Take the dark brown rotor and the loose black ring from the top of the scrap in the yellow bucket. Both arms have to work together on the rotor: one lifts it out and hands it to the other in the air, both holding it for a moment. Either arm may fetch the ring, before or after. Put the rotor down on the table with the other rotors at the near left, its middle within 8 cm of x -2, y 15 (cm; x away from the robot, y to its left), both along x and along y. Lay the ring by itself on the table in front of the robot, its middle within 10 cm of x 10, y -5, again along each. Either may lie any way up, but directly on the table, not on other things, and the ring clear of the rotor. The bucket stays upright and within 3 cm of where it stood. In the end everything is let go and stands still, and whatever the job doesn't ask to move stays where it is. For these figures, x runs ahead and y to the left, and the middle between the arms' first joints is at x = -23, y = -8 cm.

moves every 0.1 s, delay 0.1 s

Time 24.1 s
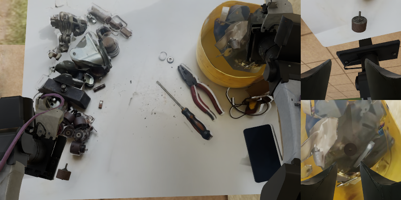C577 R570710333497570571600501504037 L432708249500600500597500476056

R501505505
R501509509
R502512511
R501510510
R501506511
R501502512
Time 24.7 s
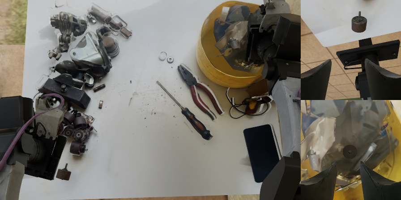C577 R570714335497571570600501504037 L432708249500600500597500476056

R501503513
R500504514
R500504514
R500502512
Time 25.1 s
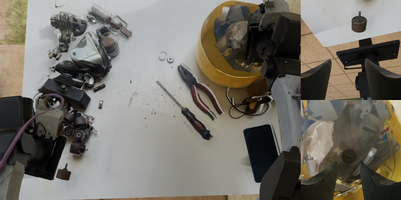C577 R570715337497571570600501504037 L432708249500600500597500476056

R499502509
R499501508
R499501508
R498501507
R498501507
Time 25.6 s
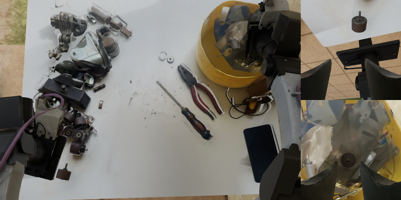C577 R570715338497571571600501504037 L432708249500600500597500476056

R498502505
R499502503
hold
hold
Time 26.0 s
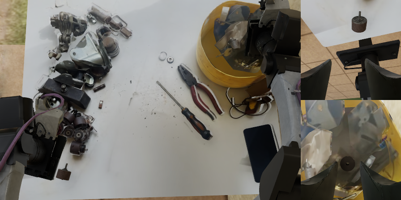C577 R571715339497570571600501504037 L432708249500600500597500476056

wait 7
R500501499500500500464
R500501499500500500464
R499501499499500500478
R499501499499500500478
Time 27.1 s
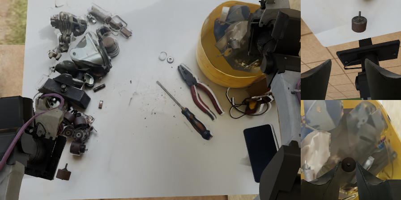C577 R571715339498570571600500503023 L432708249500600500597500476056

R499501499500500500478
R498490497
R498479494
R497458490
R496436488
R486431487506500499490
R476430487511500498490
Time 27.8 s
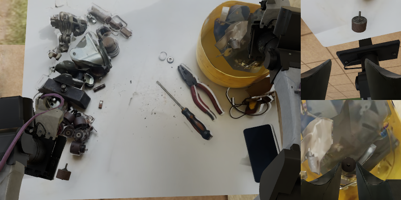C577 R570710334497576565600502503023 L432708249500600500597500476056

R470441484510500498490
R466461479507500499490
R467479475504502499490
R465491472502502499490
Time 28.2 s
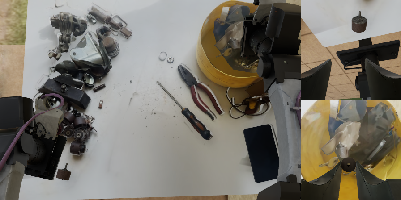C577 R556698328495572569600501506023 L432708249500600500597500476056

R478492480502503499490
R479490481503503499490
R477489479504503499490
R469490474504503500490
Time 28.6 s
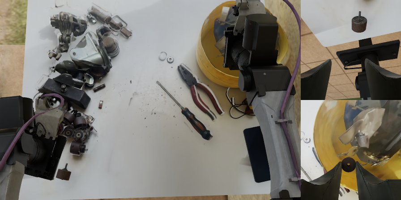C577 R546700323496573568600500506023 L432708249500600500597500476056

R479487481505503500490
R480490482504503500490
R478494480504504500490
R469498475504503500490
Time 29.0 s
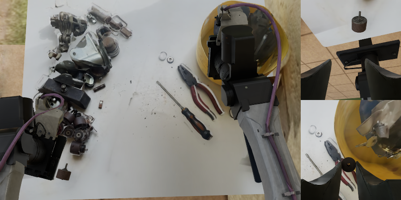C577 R538700318496573568600500506023 L432708249500600500597500476056

R468500475504503500490
R471502476504504500490
R473504477504504500490
R485500483504504500490
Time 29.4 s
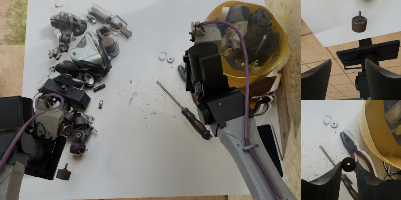C577 R524705310495573568600499508023 L432708249500600500597500476056

R487502484504505500490
R484505484505505500490
R477511480504503500490
R487505484503503500490
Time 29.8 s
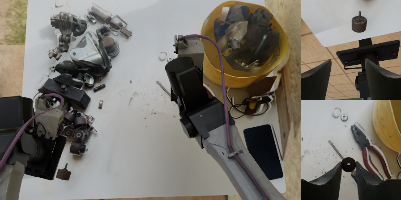C577 R516709306496572569600499507023 L432708249500600500597500476056

R488507486503504500490
R485511486504504500490
R478519481503503500490
R488515485501504499490
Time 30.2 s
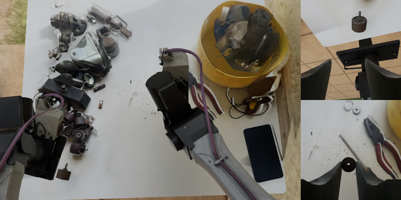C577 R509713301495570571600500507023 L432708249500600500597500476056

R489518487501504499490
R486521487501504499490
R480527482501503499490
R483531483500503499490
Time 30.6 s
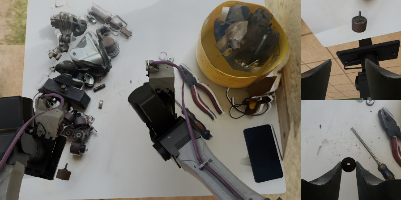C577 R501720296495571571600500507023 L432708249500600500597500476056

R489529487501504499490
R494525490501504499490
R497521491501504499490
R501513494501503499490
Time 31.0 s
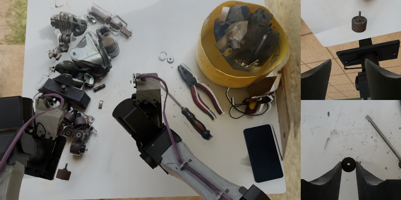C577 R495730293496571570600500506023 L432708249500600500597500476056

R503511495502503498490
R503510496502503498490
R504512495501502498490
R505511496
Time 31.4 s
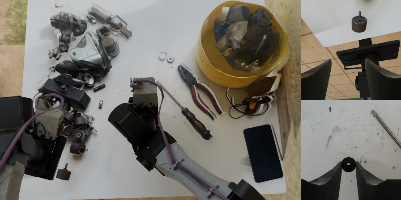C577 R494733292497571571600500505023 L432708249500600500597500476056

R505509496
R504509496
R504509496
R505508496
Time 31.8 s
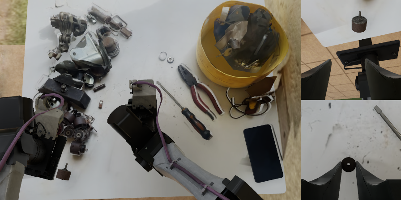C577 R493735292497571571600500505023 L432708249500600500597500476056

R506505496
R506502497
R506501498
R507501498
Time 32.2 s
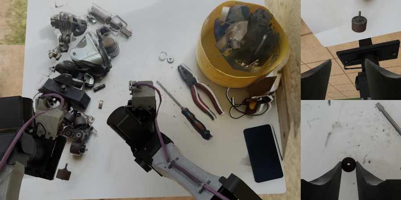C577 R494737291498571571600499504023 L432708249500600500597500476056

R505500498
R503498499
R501497500
R501497500
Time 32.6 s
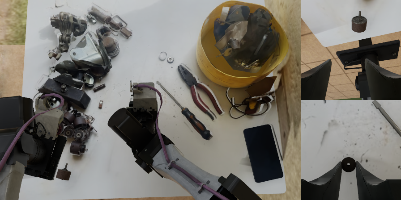C577 R495737291499570571600498503023 L432708249500600500597500476056

R501497500
R501497500
R500497500
R500497500
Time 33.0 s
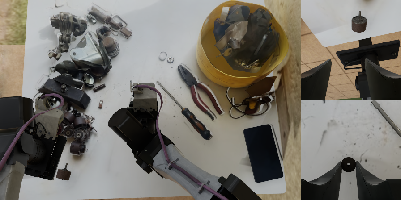C577 R495737291499570571600498503023 L432708249500600500597500476056

R500497500
R500497501
R499498501
R499498501
hold
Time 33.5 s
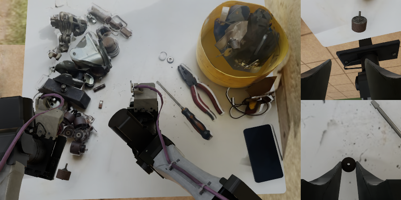C577 R495737291499570571600498503024 L432708249500600500597500476056

hold
hold
R499499501500500500520
R499499501500500500520
R499499501500500500517
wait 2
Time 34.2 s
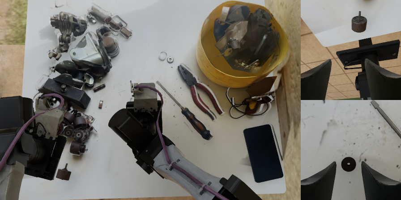C577 R496737290500571571600497503042 L432708249500600500597500476056

hold
R499499501
R499489497
R499479493
R496458488502500502500
R491442485504500504500
R490443488505501505500
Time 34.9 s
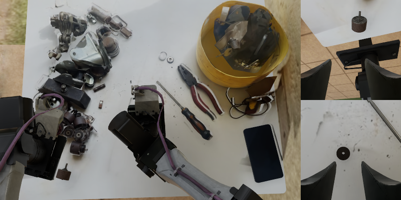C577 R497728285501573569600494505042 L432708249500600500597500476056

R491453492505502505500
R495475497503502503500
R496490500502502502500
R497496501
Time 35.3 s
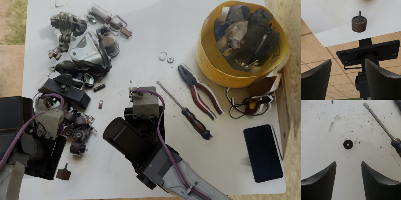C577 R496717283498571571600498505042 L432708249500600500597500476056

R497497501
R497497501
R497497501
R497498501
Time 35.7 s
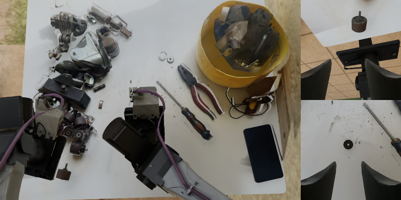C577 R495717283499570571600498504042 L432708249500600500597500476056

R498498501
hold
hold
hold
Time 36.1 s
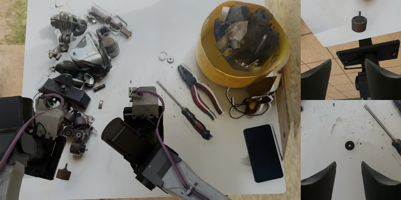C577 R495716283499570572600499503042 L432708249500600500597500476056

hold
hold
hold
hold
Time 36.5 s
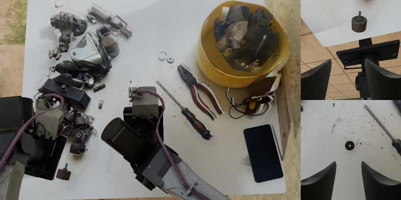C577 R495716283499570572600499503042 L432708249500600500597500476056

hold
hold
hold
hold
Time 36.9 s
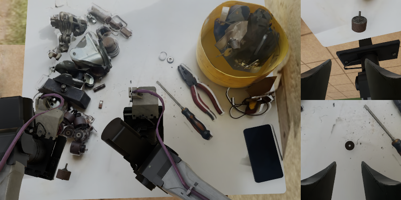C577 R495716283499570572600499503042 L432708249500600500597500476056

hold
hold
hold
hold
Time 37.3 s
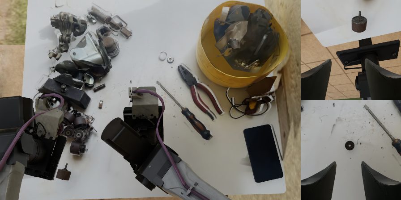C577 R495716283499570572600499503042 L432708249500600500597500476056

done
